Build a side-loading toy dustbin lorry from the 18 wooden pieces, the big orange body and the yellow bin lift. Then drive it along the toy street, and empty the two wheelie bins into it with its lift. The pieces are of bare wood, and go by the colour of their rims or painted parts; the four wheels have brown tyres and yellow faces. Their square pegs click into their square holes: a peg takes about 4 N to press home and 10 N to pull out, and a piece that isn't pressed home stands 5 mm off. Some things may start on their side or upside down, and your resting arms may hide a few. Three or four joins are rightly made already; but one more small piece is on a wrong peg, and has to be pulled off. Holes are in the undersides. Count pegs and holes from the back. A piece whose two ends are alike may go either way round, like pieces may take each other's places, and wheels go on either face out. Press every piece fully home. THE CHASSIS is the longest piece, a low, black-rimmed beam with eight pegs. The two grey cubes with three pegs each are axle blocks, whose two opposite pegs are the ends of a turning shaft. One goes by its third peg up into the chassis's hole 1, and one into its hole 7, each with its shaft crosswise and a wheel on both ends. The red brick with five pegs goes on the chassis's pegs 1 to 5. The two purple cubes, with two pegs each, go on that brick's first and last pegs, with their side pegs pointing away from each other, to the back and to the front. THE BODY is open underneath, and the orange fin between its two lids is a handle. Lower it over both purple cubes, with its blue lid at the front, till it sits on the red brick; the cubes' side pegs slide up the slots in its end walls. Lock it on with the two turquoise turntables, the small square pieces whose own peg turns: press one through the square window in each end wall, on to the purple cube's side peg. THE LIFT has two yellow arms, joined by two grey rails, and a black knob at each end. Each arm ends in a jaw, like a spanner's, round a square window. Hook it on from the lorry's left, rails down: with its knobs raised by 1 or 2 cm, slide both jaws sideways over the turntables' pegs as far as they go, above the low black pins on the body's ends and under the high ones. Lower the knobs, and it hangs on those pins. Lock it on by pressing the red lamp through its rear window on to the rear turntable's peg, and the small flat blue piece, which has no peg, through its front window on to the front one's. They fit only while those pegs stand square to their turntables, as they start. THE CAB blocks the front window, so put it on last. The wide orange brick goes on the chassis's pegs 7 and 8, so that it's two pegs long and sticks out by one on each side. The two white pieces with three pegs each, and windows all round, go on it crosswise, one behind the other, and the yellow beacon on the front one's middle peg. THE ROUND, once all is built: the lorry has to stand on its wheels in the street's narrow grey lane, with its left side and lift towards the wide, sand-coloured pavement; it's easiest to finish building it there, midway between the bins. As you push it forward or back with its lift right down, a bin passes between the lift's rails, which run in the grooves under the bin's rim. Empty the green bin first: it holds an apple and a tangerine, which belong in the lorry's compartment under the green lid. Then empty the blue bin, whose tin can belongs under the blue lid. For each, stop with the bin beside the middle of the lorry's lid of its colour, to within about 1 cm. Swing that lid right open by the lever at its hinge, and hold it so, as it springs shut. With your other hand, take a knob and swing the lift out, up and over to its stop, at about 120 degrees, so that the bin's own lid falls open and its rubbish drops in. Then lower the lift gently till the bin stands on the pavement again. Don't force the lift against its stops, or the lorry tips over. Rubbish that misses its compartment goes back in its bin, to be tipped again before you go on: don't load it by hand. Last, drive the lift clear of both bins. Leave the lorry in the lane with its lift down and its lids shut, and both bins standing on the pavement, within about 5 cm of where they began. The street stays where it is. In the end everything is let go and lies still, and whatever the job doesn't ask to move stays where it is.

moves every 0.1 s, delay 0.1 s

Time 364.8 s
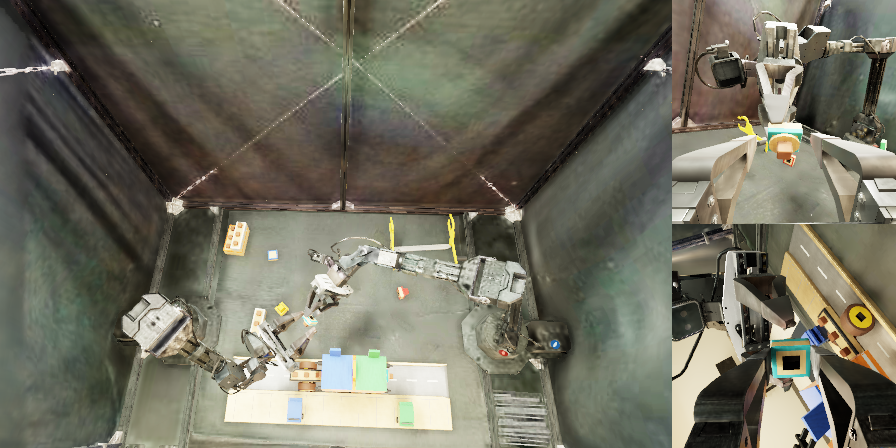C564 R478760307435550443551585516030 L479758304576482562443527578050

R499478504501501505490 L500502502503500501460
R499477503500501505490 L500502503502499501460
R499477503501501505490 L500503503502499502464
R498477504501502505490 L499503503503499502470
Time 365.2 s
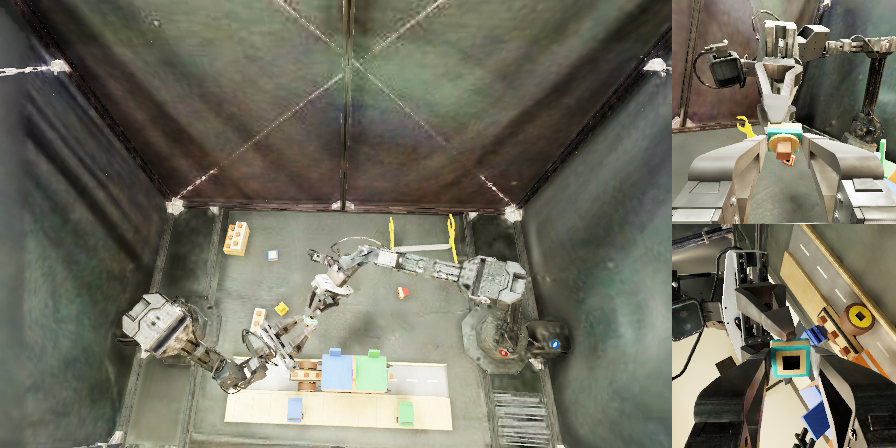C564 R478759307435550443551585516030 L479758304576482562443527578031

R498477503501502505490 L499502504503499501470
R498478503501501505490 L500502503503499501470
R499477504500502505490 L499503503
R499478503501501505490 L499502503
R499477503500501505490 L500502503
R499478504500502505490 L500503503503499502490
R498477503501501505490 L499502503
R499478504501502505490 L499503503
R499477504501502505490 L500503503
R498478503501501505490 L500502503
R499479503500501505490 L499503503503500502490
R499478503500501505490 L500503502
R498478504501502505490 L499502502
R498478503500502505490 L499503503
R498479504500502505490 L499502502
R498479504501502505490 L499503503502499502490
R498478504500502505490 L499502502
R498478504501502505490 L499503502
R498478503501501505490 L500502502
R498478503501501505490 L500502502
R499478503500502505490 L499503503
R498478503500502505490 L500502503
R499478503500501505490 L499502502
R498478504500501505490 L499503502
R498477503500502505490 L499502503
R498478503501502505490 L499502502
R498478503501501505490 L499502502
R498477503500501505517 L498504496503503504490
R498477503500501505517 L496506491504506506490
R499479503500502505514 L494510482505510510490
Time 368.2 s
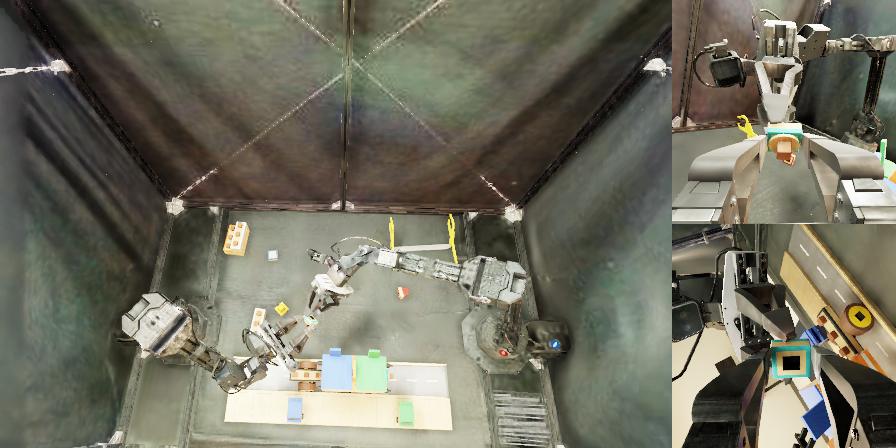C564 R478759307435550443551585516044 L479758304578484561444526579031

R498478504501502505500 L493511476506513513490
R498478504501502505500 L493511472506515514490
R499479503501501505500 L492512471505516514490
R507474508500501504500 L492513470505516515490
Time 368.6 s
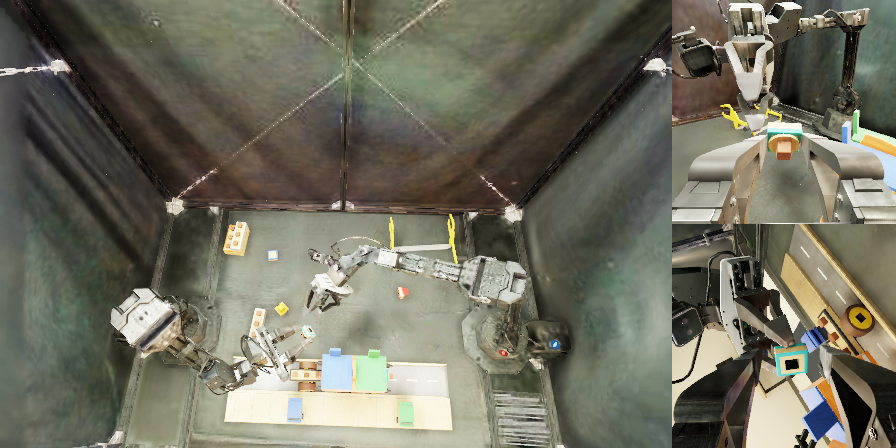C564 R478759307434550444551585516046 L478761294588494547455516588031

R514468516500501504500 L492513471506516515490
R521464518501502502500 L492513471506516514490
R525465518503504500500 L492514472506516514490
R522470499506505495500 L492514471506516514490
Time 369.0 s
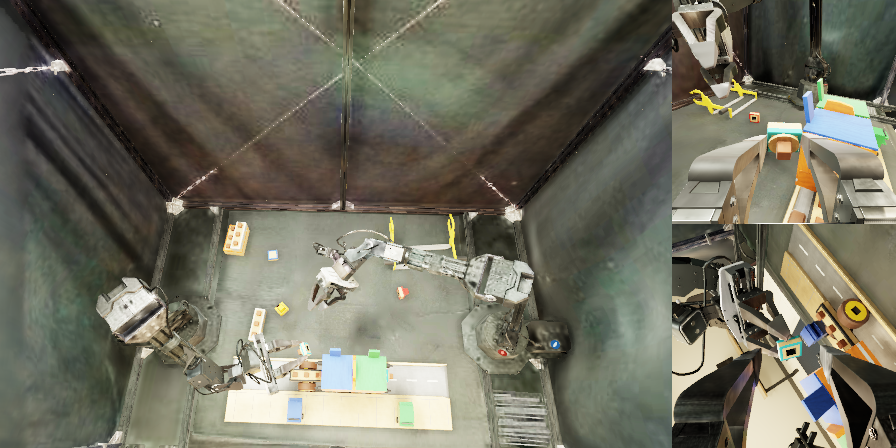C564 R484755312435552445553583516046 L476764284595507529470507595031

R518476484507507491500 L491514471505516514490
R514479474509508489496 L491524474505514514490
R512479472511508489500 L491534477506513513490
R508479482508505495500 L494528485505509509490
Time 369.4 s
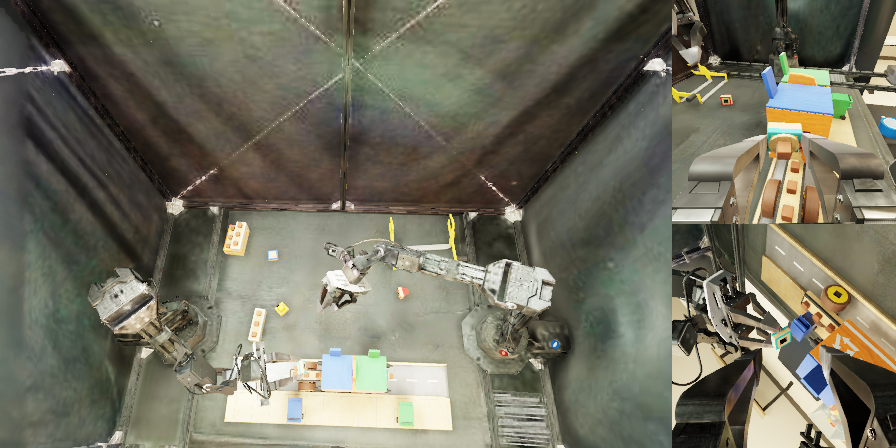C564 R489752305441568456569570516043 L474769273597521513486502599031

R508480485508505494500 L501531495504504504490
R510480484508508491500 L507537501503501502490
R512478478510508489500 L515531503504500501490
R512476473510507490500 L520520506504500501490
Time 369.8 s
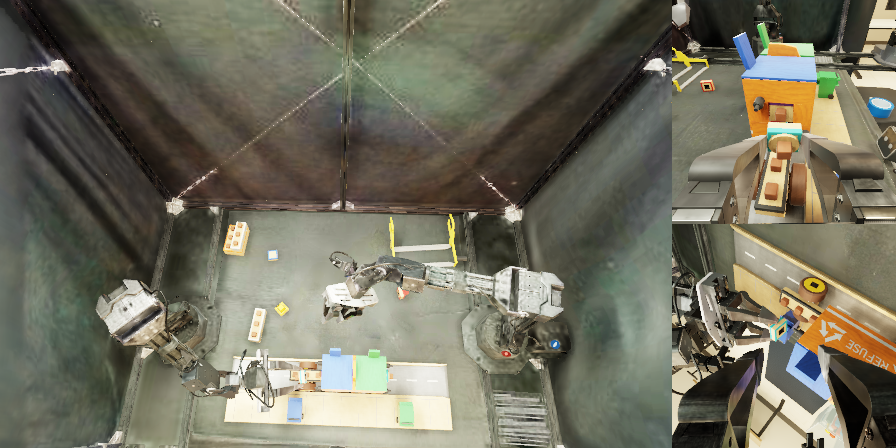C564 R493753299451581467581556515042 L476779271597525509491500600031

R512479476510507489494 L515510506503499500490
R512481477510508488494 L507507504
R513482477510508487495 L502506502
R512484476509508487500 L500505502
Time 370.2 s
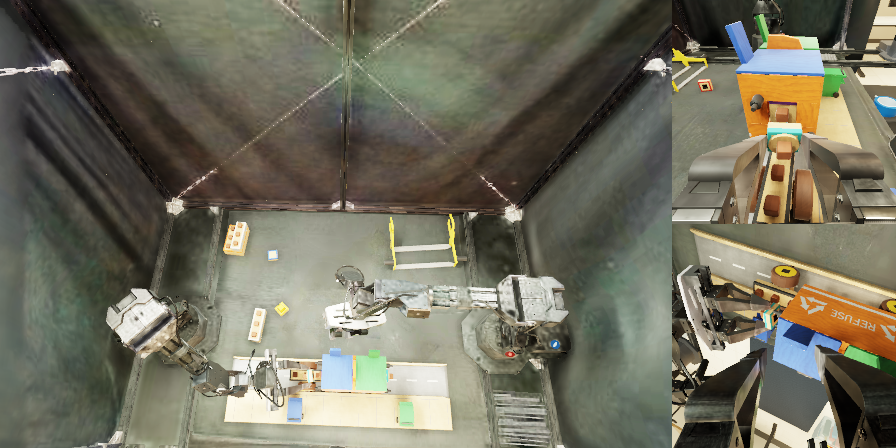C564 R499750289465592481592537511036 L480780271597524510490499600031

R512486476509509487500 L500504502
R512487477509509486500 L500506503
R513485476509508486500 L500505503
R514485477509509486500 L500506503
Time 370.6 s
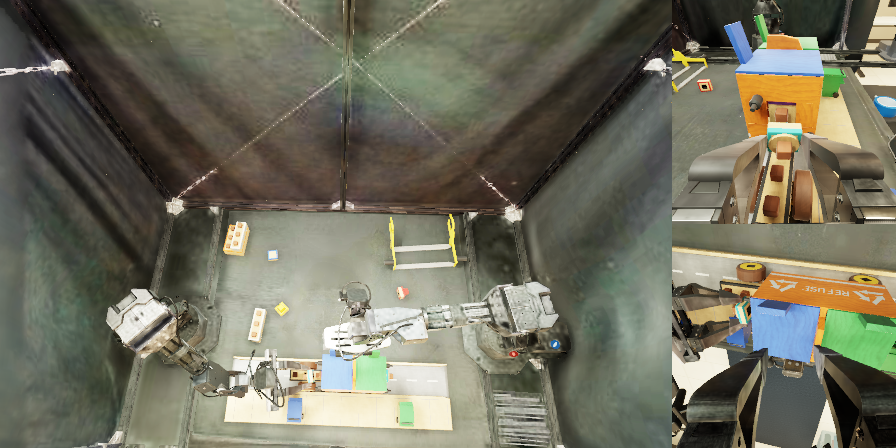C564 R503749280484599494599516504035 L480780271597524510490499600031

R512492481507508489495 L499506503
R508498485505506493495 L500504503
R505508493502504497500 L500504503
R502513499 L500505503
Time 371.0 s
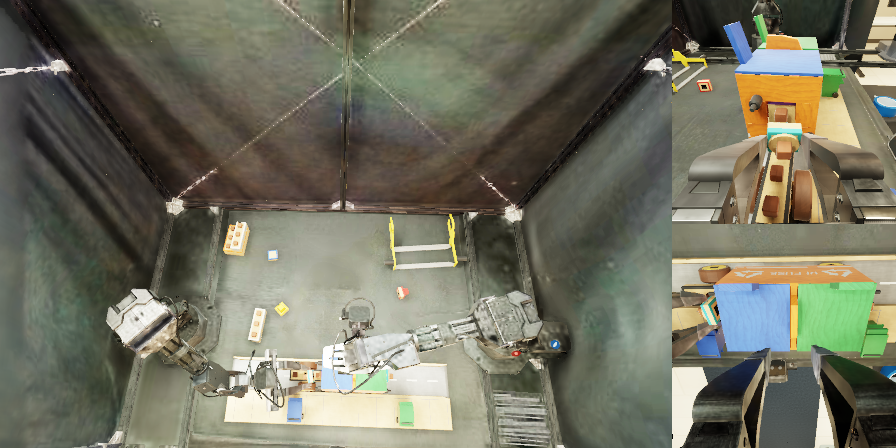C564 R507752274498600502600502498031 L480780271597524509490499600031

R502510501 L500505503
R501506502500501503500 L500505503
R501504502500502503500 L499505502
R501502501500501503500 L500505503
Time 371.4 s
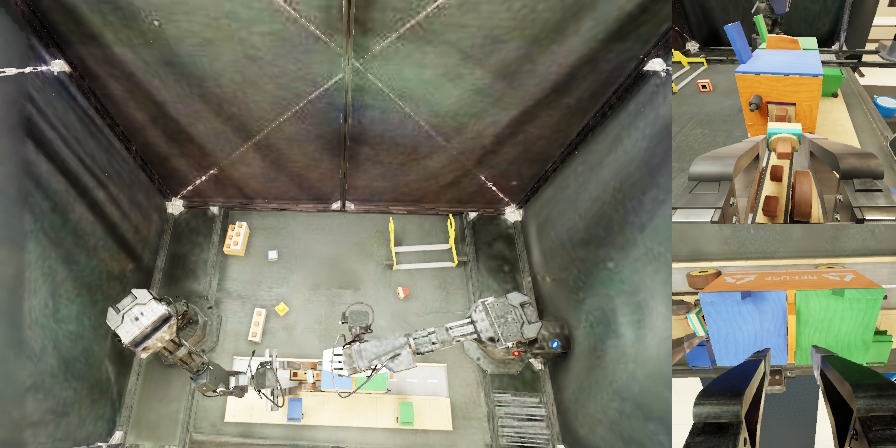C564 R507759274499600503600501498031 L480780271597524509490499600031

R501499501499501503500 L499506503
R500497500499501503500 L500505504
R501496500499501503500 L500505503
R501497501 L499506503
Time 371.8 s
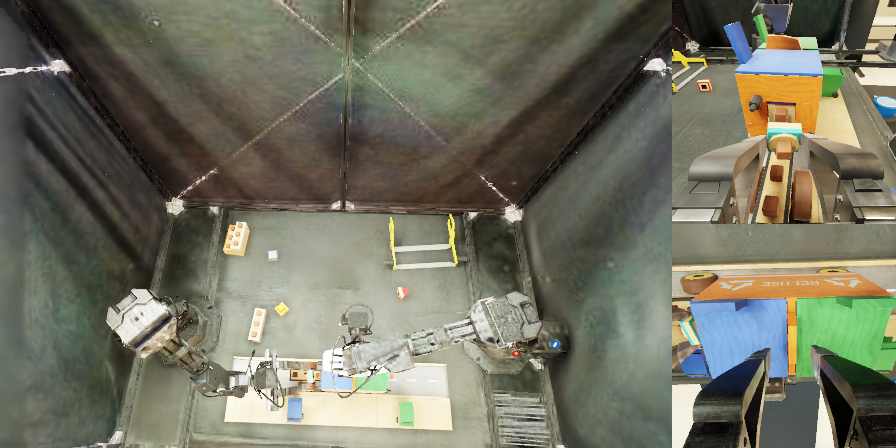C564 R508762275499600503600501498031 L480780271597524509490499600031

R500497500499501503500 L500504504
R500496501 L500505503
R499492500499501503500 L500505503
R500491500 L500505503
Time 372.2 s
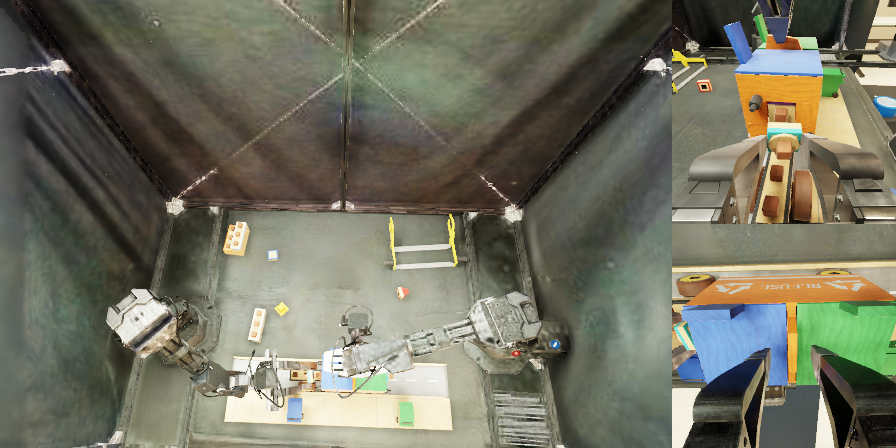C564 R508765275499600503600501498031 L480780271597524509490499600031

R500490500499501502469 L499505503
R499490500499501503469 L500505503
R499488501499501503484 L500505502
R500490500499501503494 L500505503
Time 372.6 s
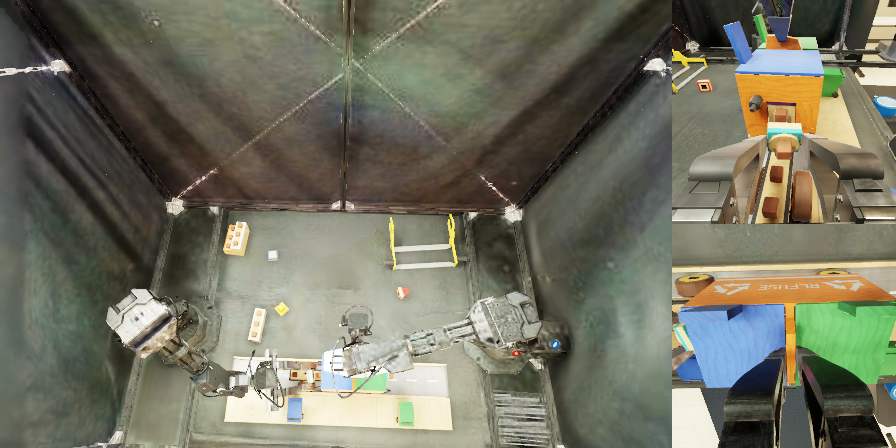C564 R508765275499600503600501498007 L480780271597524509490499600031

R499489501500501503494 L500505502
R500490500499501503494 L500504502
R500490500499501503494 L500504503
R500489500499501503494 L499505502
R500491500 L500504502
R499489500499501503494 L499505503
R500490501 L500504503
R500489500 L500503503
R500490500 L500503503
R499490500499501503494 L500503503
R499489500 L500504503
R499490501 L500503503
R500490501 L499504502
R499489500499501503494 L500504503
R499489500499501503494 L500504503
R499490500499501503494 L500503503
R500490500 L500503502
R499490500499502503494 L500503503
R499490500499501503494 L500503502
R499490500499501503494 L499503502
R500490500499501503494 L500503503
R500489501 L500503504
R499489501500501503494 L500502502
R499489500 L500502503
R499489501499501503494 L499504503
R499490500499501503494 L500503503
R499490500499501503494 L500503502
R499489501499502503494 L499503502
R500491500 L500503503
R499489500 L500503503
R499489500499501503494 L500503503
R499489500499501503494 L500503503
R499490501499501503494 L500502502
R499489500499501503494 L503502502499501500490
R499489500499502503494 L508500503497501499490
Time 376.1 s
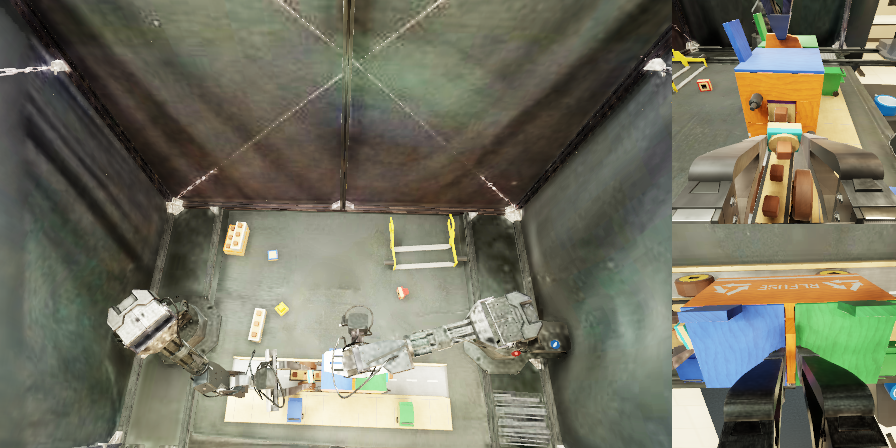C564 R508765274499600503600501498007 L480780271597524509491500600031

R499489501499502503494 L509501504
R499489501499501503494 L509501504
R498490502500502503494 L507502502
R496490504499502503494 L507502502
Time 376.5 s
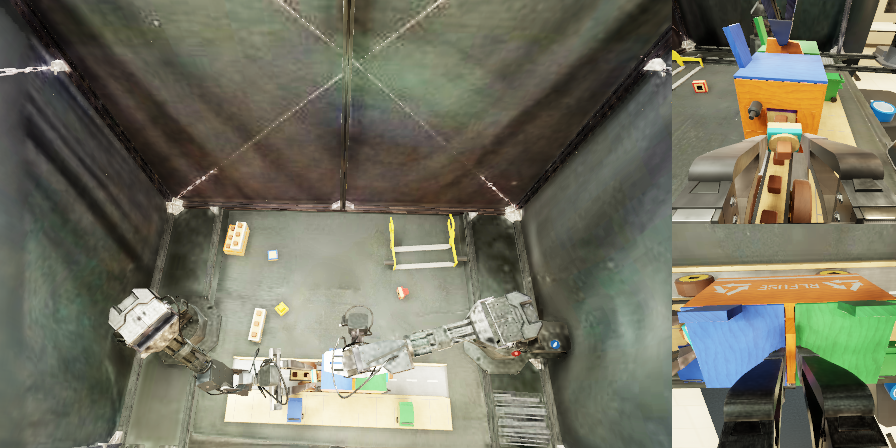C564 R508765274499600503600501498007 L483779271597523508491503600031

R497490503499502503494 L504503509501498500490
R497489498499501504494 L502502514501497500490
R497490498499501503494 L501502516501496500490
R497490498499501503494 L501502517501496500490
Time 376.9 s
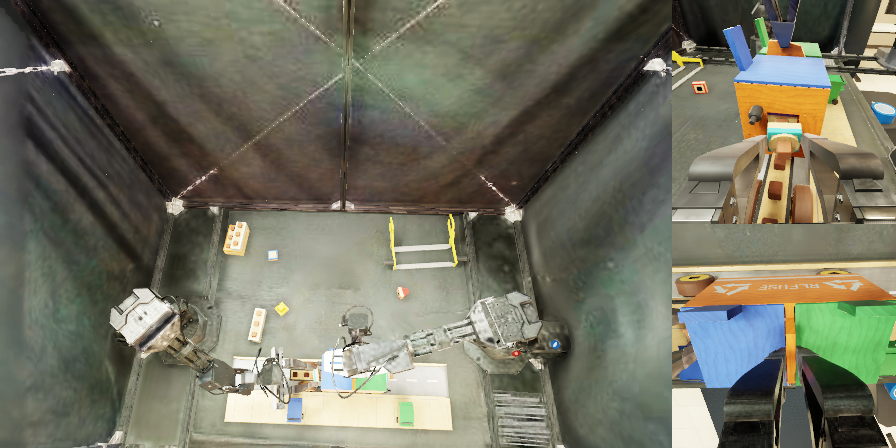C564 R508765274499600503600501498007 L484779272597523508491503600031

R497490498499501504494 L501501518501496501490
R497490498499501504494 L501499518501496500490
R497491498499501504494 L501500518501496500490
R497491498499501504494 L501500518501496500490
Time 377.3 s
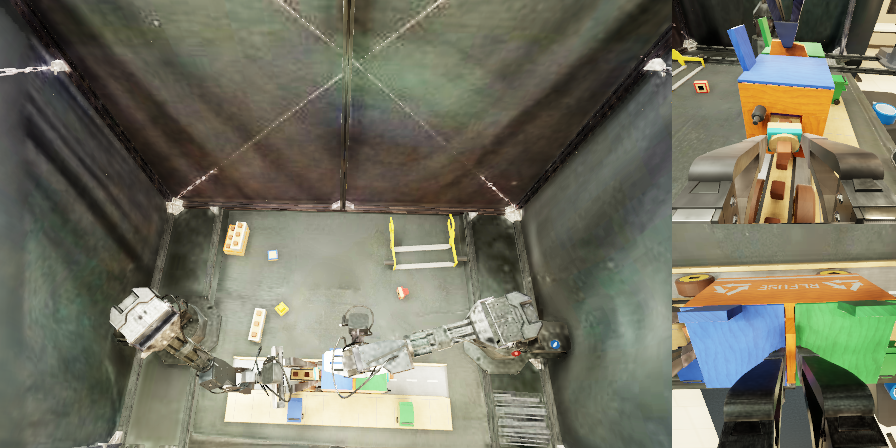C564 R508765275499600503600501498007 L484779273597523508491503599031

R497491497499500503494 L502496515501497499490
R497491498499500503494 L504493514501496498490
R498492498499500503494 L504494515501496498490
R498491498499501503494 L503496515501496499490
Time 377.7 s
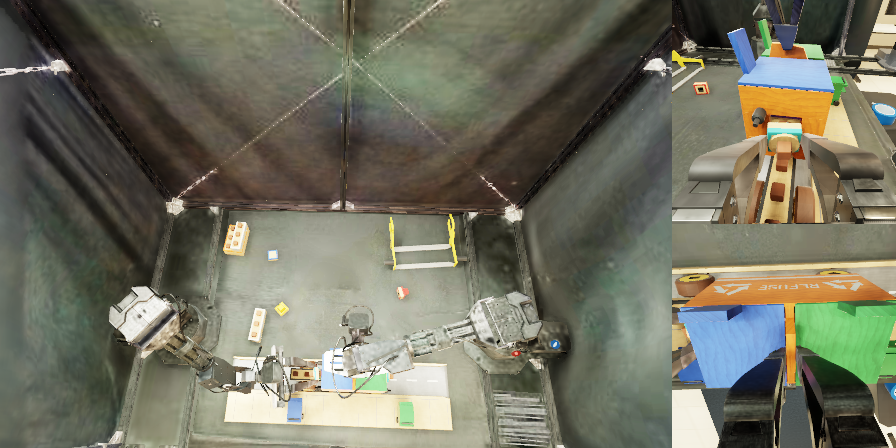C564 R508765275499600503600501497007 L484778273597523508491503600031

R497491500499501503494 L503493511501497498490
R497491502499501503494 L503492507501498498490
R496491502499501503494 L503492507
R496491502499501503494 L503493507
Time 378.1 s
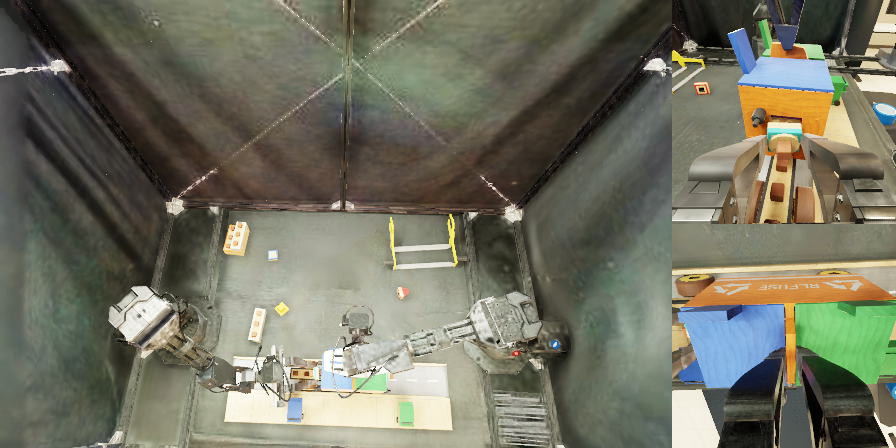C564 R508765275499600503600501497007 L484778273597523508491503600031

R497491501499501503494 L503491504
R497491502499501503494 L503491501501500498490
R497491502499501503494 L503491501
R497492502499501503494 L503491502
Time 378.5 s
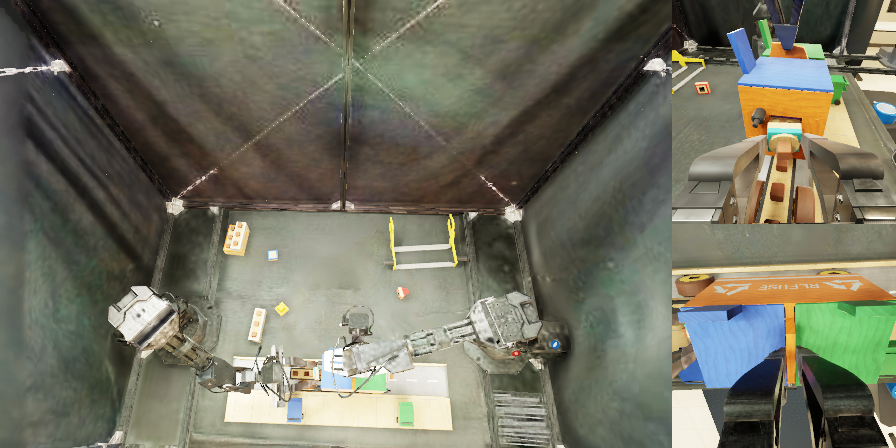C564 R508765275499600503600501497007 L484778273597524508491503600031

R497492501499501503494 L504492503501499497490
R497492500499501503494 L506493505501499497490
R497491500499500503494 L506493504501499497490
R497491501499501503494 L506493505501499497490
R497490501499501503494 L504496505501503502490
R496489502499501504494 L503500506501506507490
R496488503499501504494 L503499504500506510490
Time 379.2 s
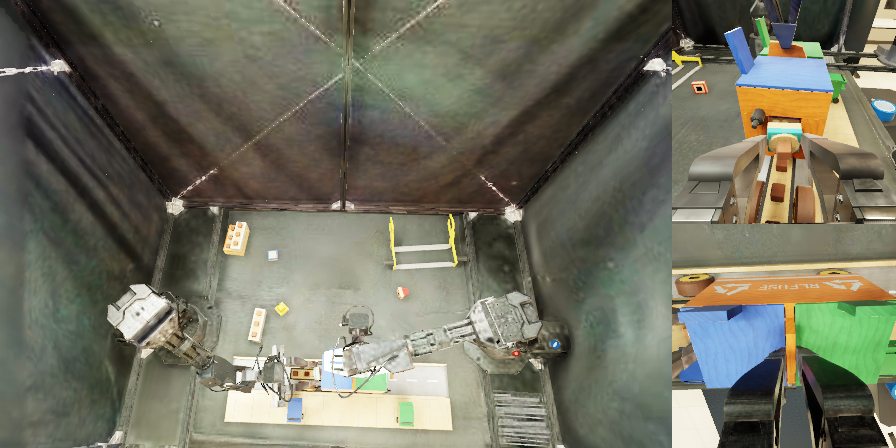C564 R508765275499600503600501497007 L485778273596528505494503600031

R496487503499501504494 L502499501501504512490
R496487503499501505494 L502501502501505505490
R495487503499501505494 L501504503501507498490
R496488504500501504494 L499505504502508495490
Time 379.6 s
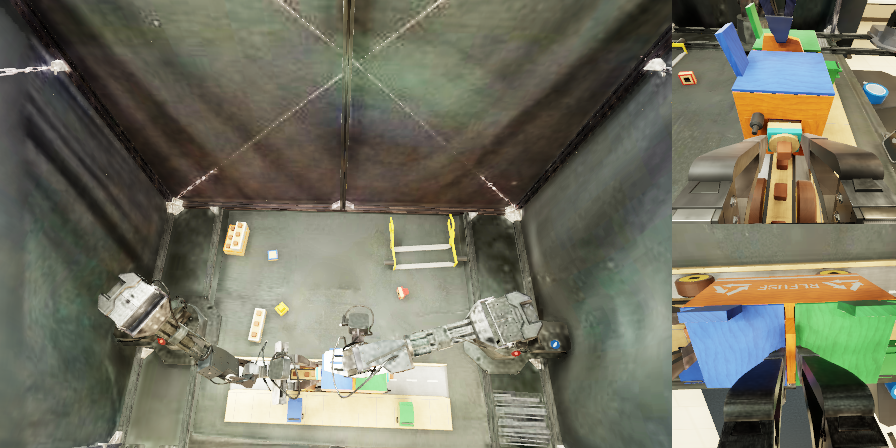C564 R508765275499600503600501497007 L485778272594535498501504600031

R497487503500501504494 L499503503503504498490
R496488504500502504494 L500499501502499500490
R496487503499502504494 L501498500501497502490
R496488503499501504494
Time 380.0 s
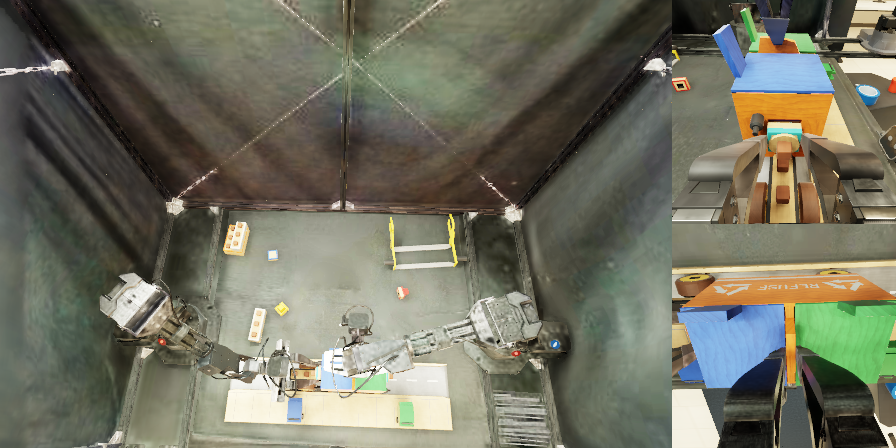C564 R508765275499600503600501497007 L485778273594534497502503600031

R496487503499501504494
R496487504500501504494
R497488503499501504494 L501498500
R496488503499502504494
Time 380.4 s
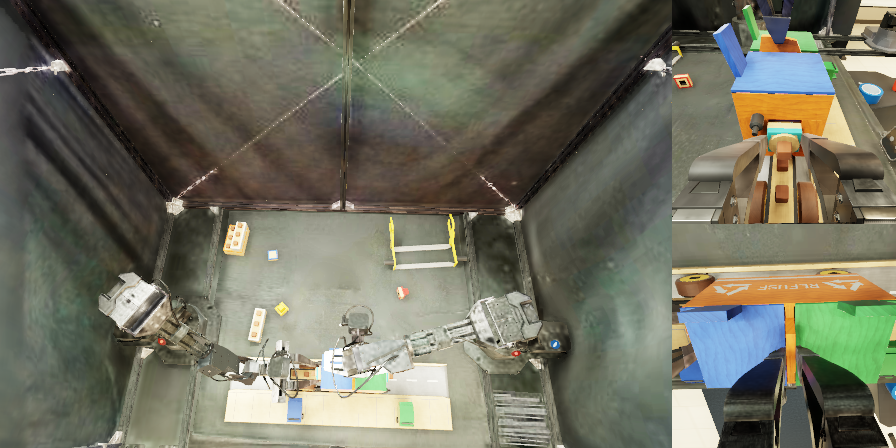C564 R508765275499600503600501497007 L485778273594535498501503600031

R496488503499502504494
R496487503499501504494
R496488503499501504494
R496487503499502504494
R496487503499501504494
R496487503500501504494 L501498500
R497488503499501504494
R496486503499501504494
R497487503499501504494 L501498500
R496488503499502504494
R496488503499502504494
R496487504500501504494
R496487502499501504494
R496487503499501504494
R496487503500501504494
R497487503499502504494
R496487503499501504494
R496487503499501504494
R496487503499502504494 L502498500
R496487504500501504494
R494489505499502504494 L503500502499499500490
R494491504500502504494 L506500504497499500490
R492491506500502505494 L505501505500502497490
R490491507500502506494 L505503506505505494490
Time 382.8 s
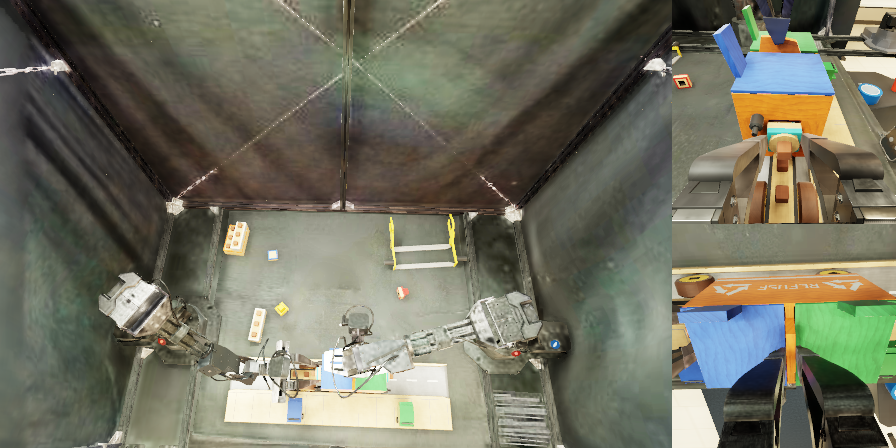C564 R508765274499600503600501497007 L486778272594534496503504600031

R488490507500502506494 L506499507503503499490
R487490508500503507494 L508495507500501505490
R485490509500503507494 L509493507498499507490
R485489509500503507494 L508495505500493504490
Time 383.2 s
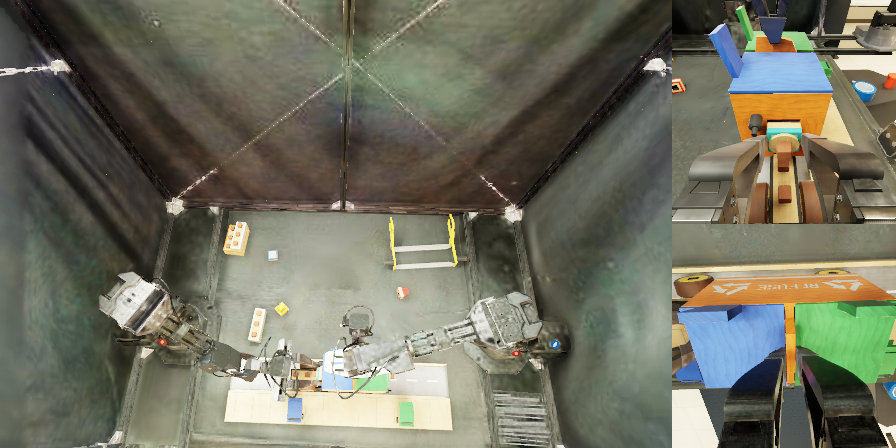C564 R508765274500600503600500498007 L486778272593537492507503600030

R485490510500503507494 L507496502503488501490
R484492510500503507494 L507497503502489500490
R485491509500503507494 L506498506500496497490
R485490510500503507494 L505500508499502494490
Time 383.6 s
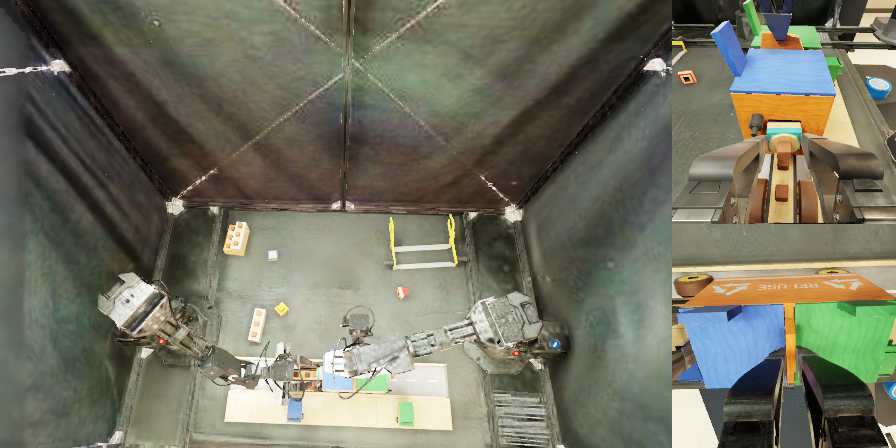C564 R509765274500600503600500498007 L486778272592539501498502600030

R485490510500503507494 L504500508500503494490
R485490510500503507494 L504500508502502496490
R485490510500503507494 L504499509
R485490509500503508494 L504499509
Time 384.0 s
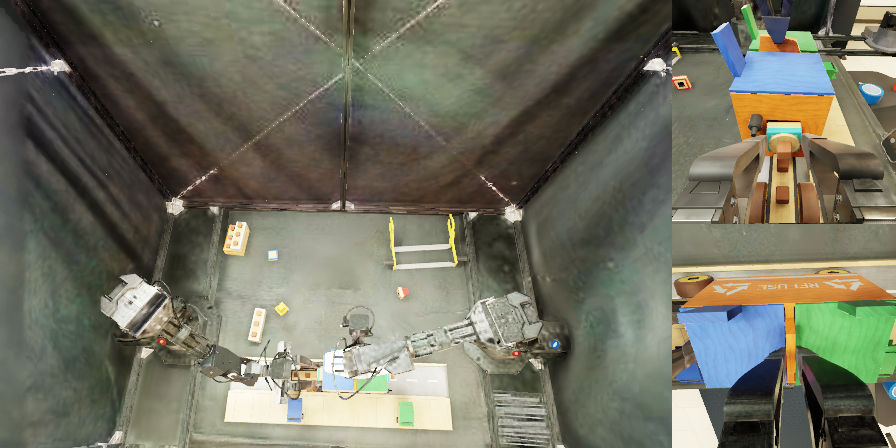C564 R509765274500600504600500498007 L486779272594534497502502600030

R485491510500503507494 L503500509
R484491510499503507494 L504499509
R485491510500503507494 L503500508
R485490510500503508494 L504499508
R485490509499503507494 L504499507
R484489509500503508494 L504500508
R485490510500503507494 L504499508
R485490510500503508494 L504500508
R485490510499503508494 L504500508
R485490510500503507494 L504499509
R485490510500503507494 L504499508
R485492510500503507494 L504500508
R485490509500503507494 L504500508
R485490510499503507494 L504499509
R485490510499503507494 L504500508
R485490511500503508494 L503500508
R485490510500503508494 L504500508
R485491510500503507494 L504499508
R484490510500503508494 L503500508
R485491510500503507494 L504499509
R485491510500503507494 L504500508
R484491511500503507494 L504499508
R490489507499502506494 L501500507
R493489505499502505494 L499501504501500500490
R495489504499502505494 L499501504
R497487502499502504494 L497502502501500501490
R500487501499502504494 L495503501
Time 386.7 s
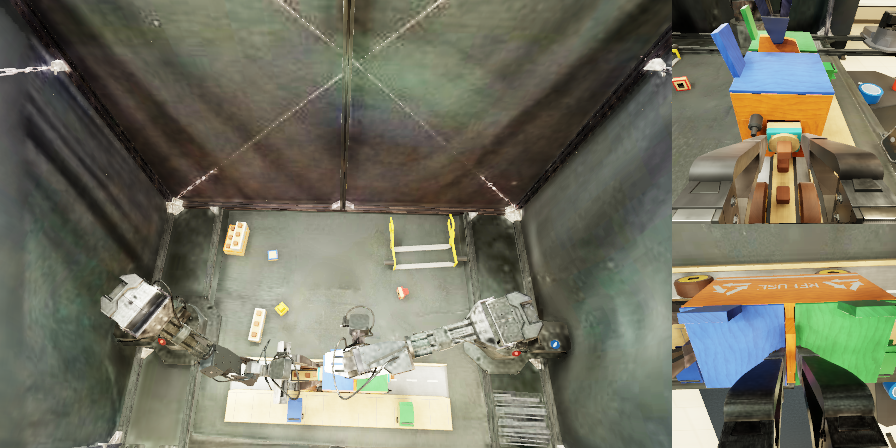C564 R508765274500600504600500498007 L486779272594534497502502600030

R501488501499501503494 L495504501
R497486503499502504494 L497502502
R496486504499502505494 L498500503500500500490
R496485505499502505494 L499500504
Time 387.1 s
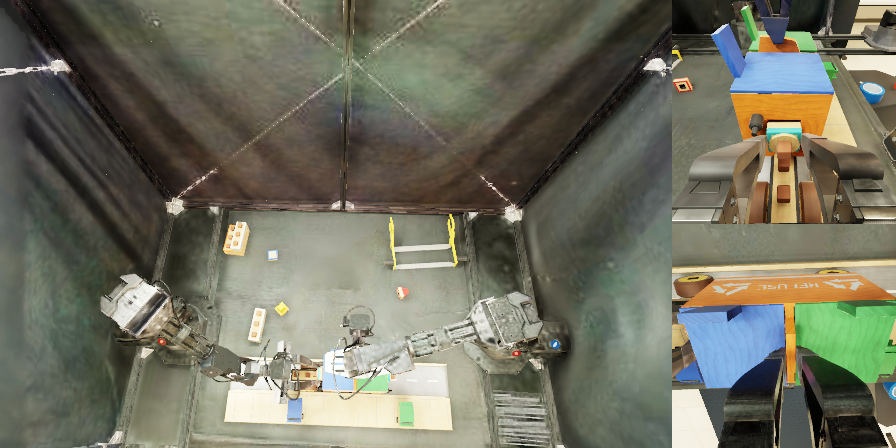C564 R509765274500600503600500497007 L486778272594534497502501600030

R496487504499502504494 L498501502
R496486505499502505494 L498501502
R495486505499502505494 L498502503
R495486504499502505494 L499501503
R496486504499503504494 L498501503
R496486505499502505494 L498501503
R496486505499502505494 L499500503
R495486505499502505494 L498501504
R496487504499502504494 L498501503
R495486505499502505494 L498501503
R496485504499502505494 L499501503
R496486505499502505494 L499500503
R496487505499503505494 L499501503
R495486505499503505494 L499500503
R495486505499502505494 L498500502
R496486505499502505494 L499499502
R496486505500502505494 L499501503
R495487504499502504494 L498502502
R495486504499502505494 L498501503
R495486505499503505494 L499501504
R495487506500503505494 L498502503
R496486505500502505494 L499500503
R496485505499502505494 L499500504
R496486505499503504494 L498501503
R496487505499502504494 L498503503500500500509
R496486505499502505494 L496506501
R495486505499503505494 L496506501
R496486505499502505494 L496508502500500497500
R495486505499502505494 L496509503500500495500
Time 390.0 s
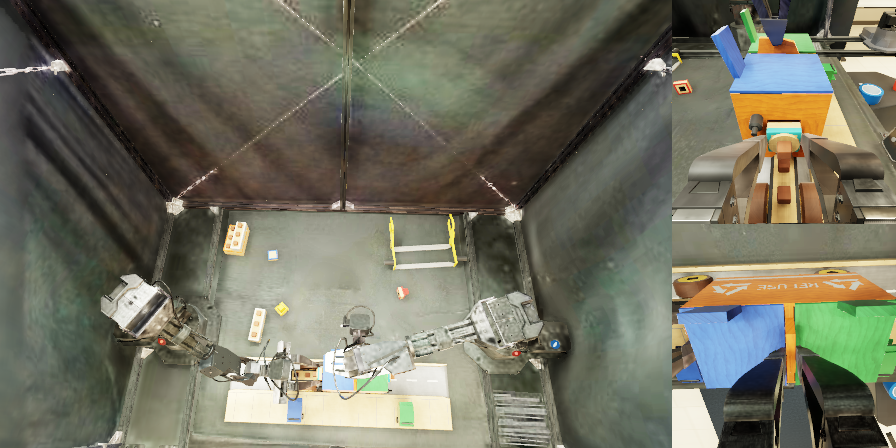C564 R509765274499600503600501497007 L486778272595532497502501600031

R495486504499502505494 L496510502500500494500
R496487504500502504494 L497511503501500494500
R496486504500502505494 L496511503501500496500
R495486504499502505494 L495511503501500498500
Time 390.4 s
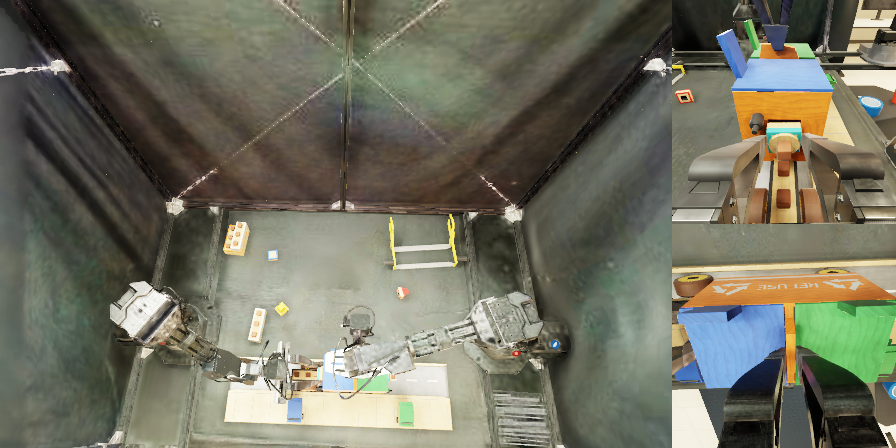C564 R509765274500600503600500497007 L487778272598521497502501600031

R495485504499502505494 L494512503
R495487504499502505494 L494511503
R494487505499502505494 L494512502500500503500
R495486504499502505494 L494511503
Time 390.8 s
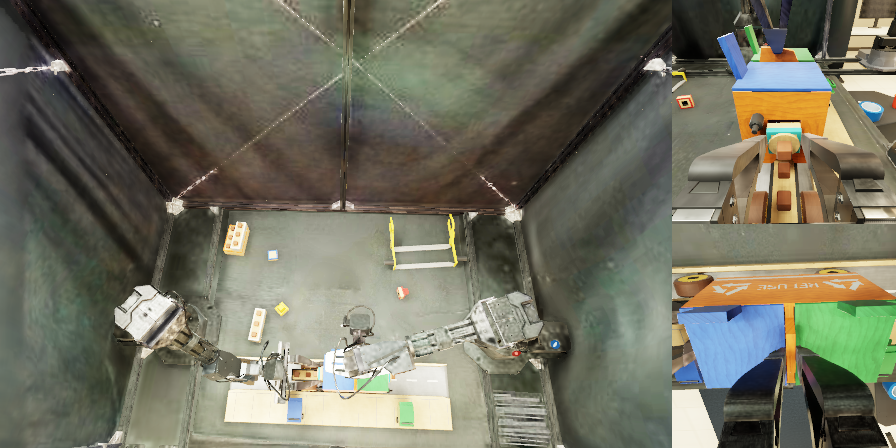C564 R509765274500600503600500497007 L487778272598519497503500600031

R495487504499502505494 L494511503
R495486504499502505494 L494511502500500503500
R494485504499502505494 L494511502500500503500
R495486504499502505494 L494511502500500503500
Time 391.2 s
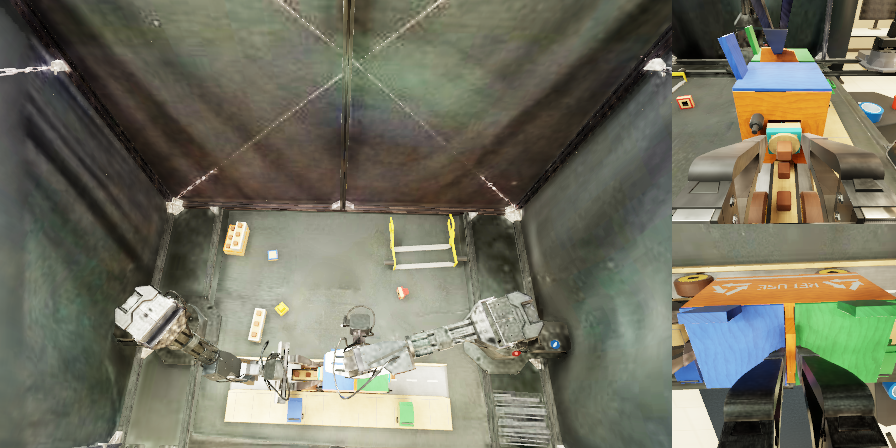C564 R509765274500600503600500497007 L487778272598518497503500600031

R494486504499502505494 L494511502500500504500
R495486504499502505494 L494512502500501504500
R495486504499502505494 L494512503500500504500
R494486505499503505494 L494511503500500504500
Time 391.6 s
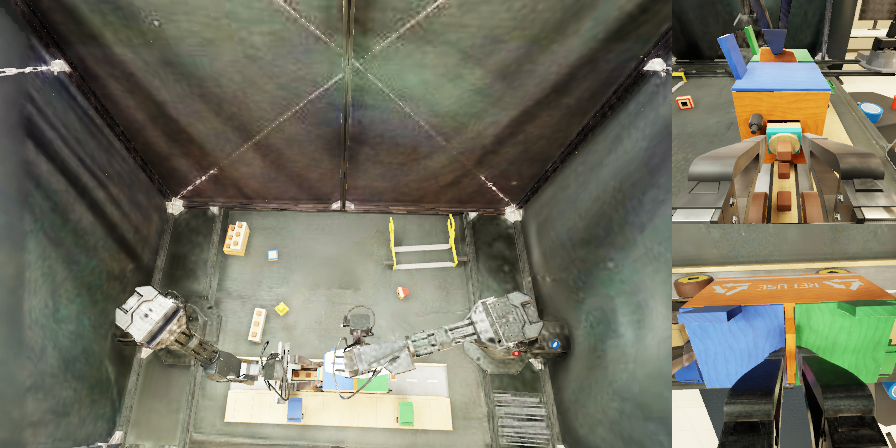C564 R509765274500600503600500497007 L487778272598518497503500600031

R495485504499502505494 L494512504500500504500
R495486504499502505494 L494511504500500504500
R494486504499502505494 L494511503500500504500
R495486505499502505494 L494511503500500504500
R495487505500502505494 L494511503500500504500
R495486504499502505494 L494511503500500504500
R495487504499502505494 L494512503500500504500
R495486505500502505494 L494512503500500504500
R495486504499502505494 L494511502500500504500
R495486504499502505494 L494510503500500504500
R495487504499502505494 L494511503500500504500
R495487504499502505494 L494511503500500504500
R495487504499502505494 L494511503500500504500
R495485504499502505494 L494512503500500504500
R494486505499502505494 L494511502500500504500
R495486504499502505494 L494512503500500503514
R495486504499502505494 L494514503500500503495
R496486504500502504494 L494514504500500502495
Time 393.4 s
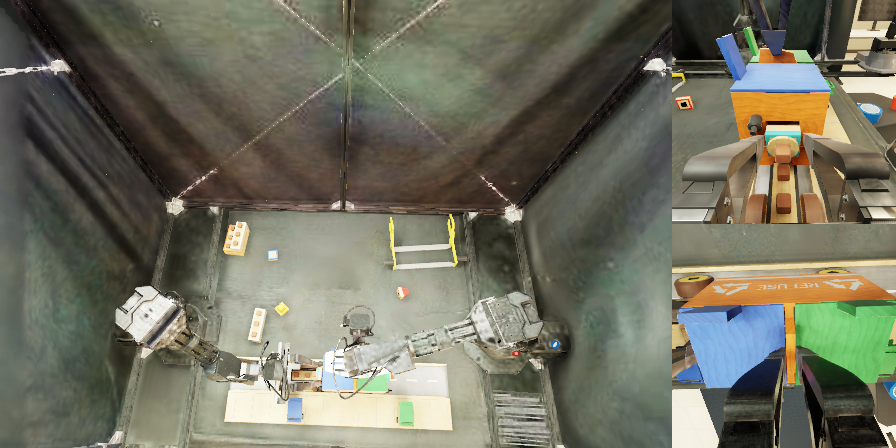C564 R508765274499600503600501497007 L487778272598517497503501600036

R497487504500502504494 L494517504501500502495
R497485504500502504494 L493517504501500502495
R496486504500502504494 L493517503501500503495
R496486504499502504494 L492518503501500504495
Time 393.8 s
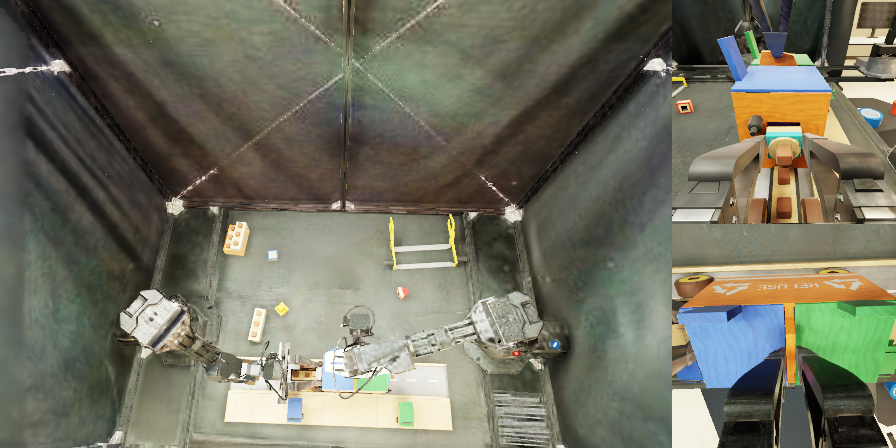C564 R508765274499600503600501497007 L487778272599514497503501600031

R496487504500502504494 L492518503500500505514
R496486504500502504494 L492519503501500506495
R496486504499502505494 L492516503501500506495
R496486504500502504494 L492516503500500505495
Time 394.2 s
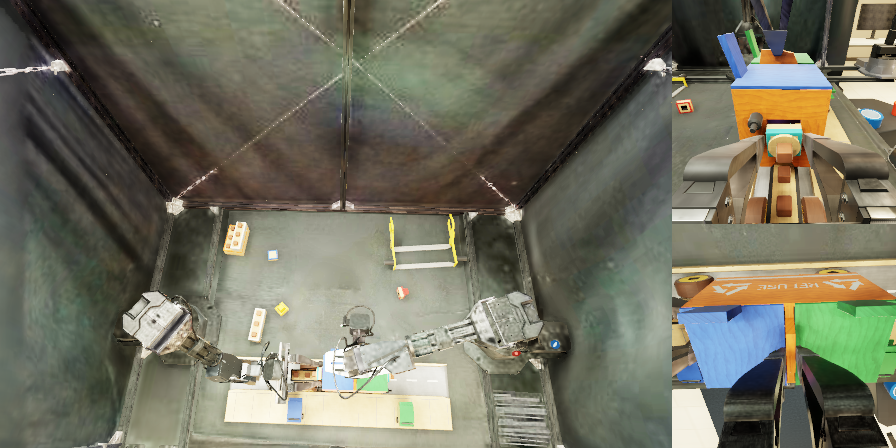C564 R508765274499600503600501497007 L487779272599514497503501600031

R497487504500502504494 L493514503501500505495
R497485504499502504494 L492515503501500505495
R496487504499502504494 L492515503500500505495
R496486503499502504494 L492515504501500505514
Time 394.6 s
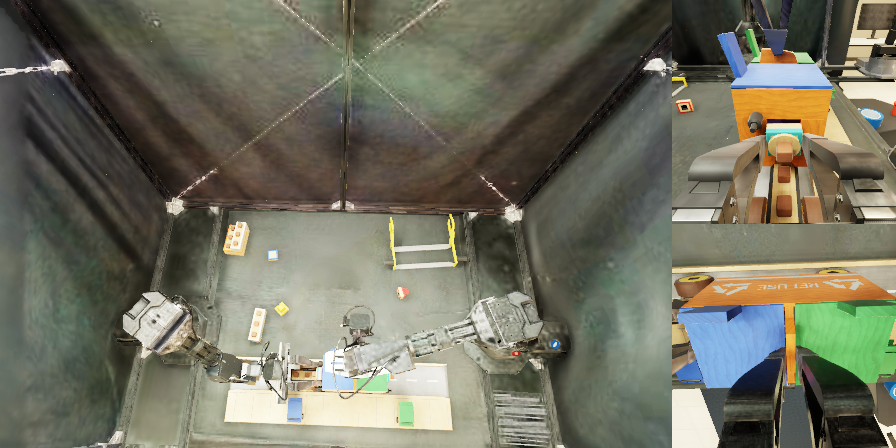C564 R508765274499600503600501497007 L487779272599514497503501600031

R496486504500502504494 L492515503501500505495
R496487504500502504494 L493515504501500505495
R496486504499502505494 L492514503500500505495
R496485504499502505494 L492515502500500505495
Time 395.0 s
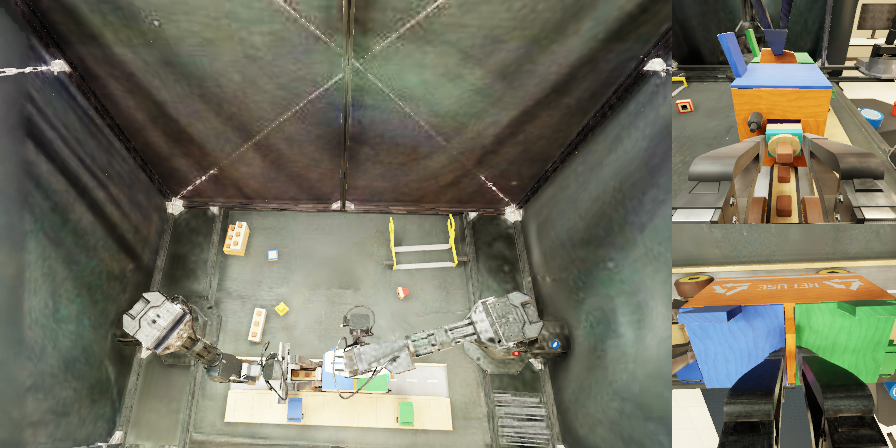C564 R508765274499600503600501497007 L487779272599514497503501600031

R496486504499502504494 L492515502501501505495
R497487505500502504494 L492515503501500505495
R496485504500502504494 L493514503501500505514
R496487504499502504494 L492514504500500505495
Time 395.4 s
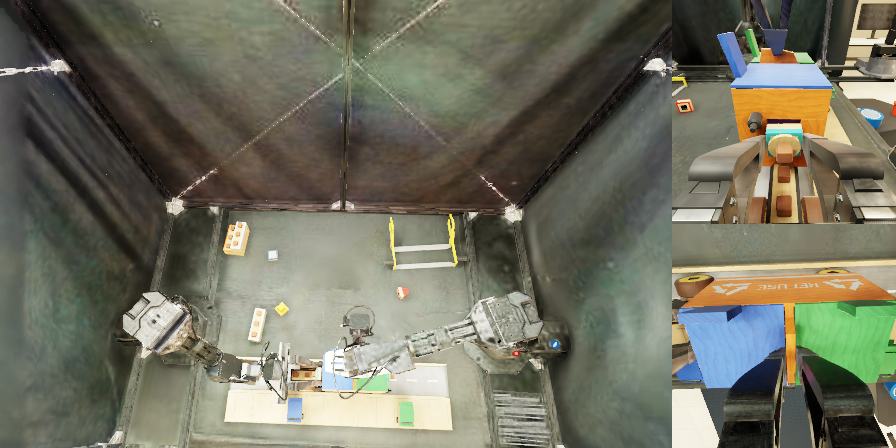C564 R508765274499600503600501497007 L487779272599514497503501600035

R496486504499502504494 L493514503501500505495
R496486504499502504494 L492514503501500505495
R496486504499502504494 L492514502501500505495
R496485503499502504494 L492514503501500505495
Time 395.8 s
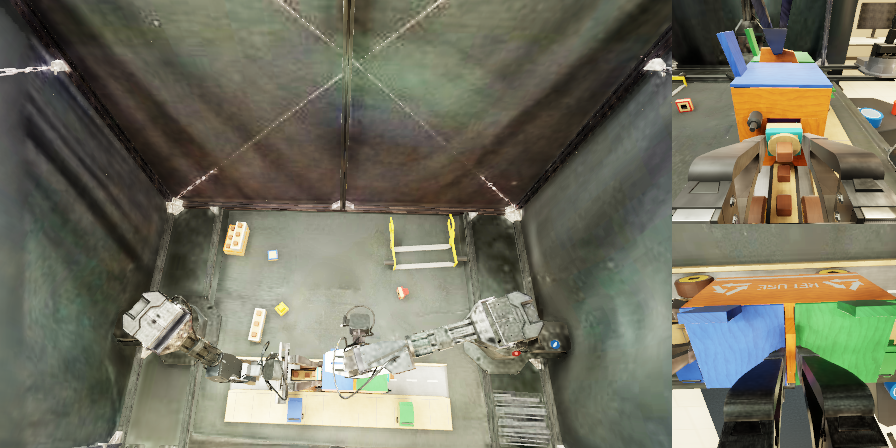C564 R508765274499600503600501497007 L487779272599514497503501600031

R496486504499502504494 L492515502501501505495
R496487504499502504494 L492514503500500505514
R496486504499502504494 L492514504501500505495
R496486504499502504494 L493514503501500505495
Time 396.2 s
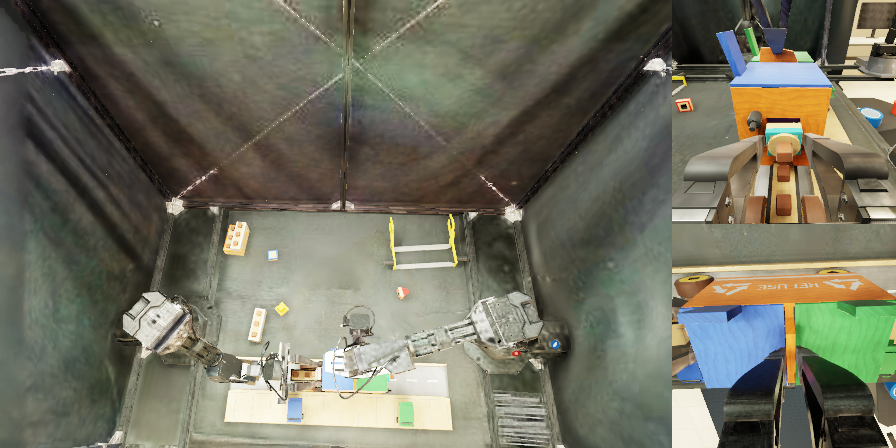C564 R508765274499600503600501497007 L487779272599514497503501600035

R496485504499502505494 L493514503501500504495
R495485504499502505494 L492513503501500504495
R496486504499502504494 L492515504501500505495
R496486504500502504494 L493513503500500505495
